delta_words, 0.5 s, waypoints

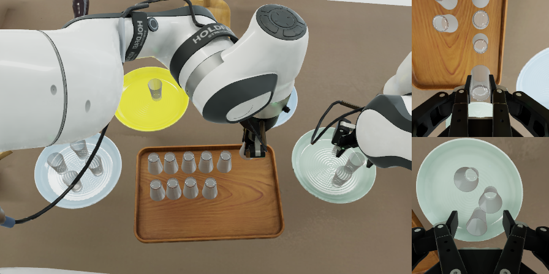R 322 766 382, -9 100 1, 94 8 -33, 62. L 104 744 397, -1 100 0, -4 0 100, 27. Camera 850, 2 87 49, 100 -2 0

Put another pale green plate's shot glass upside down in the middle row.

R left 14 down 10 near 26 tipnear 1 cw 1 tipright 5 close 1 L down 50 tipaway 0 close 27
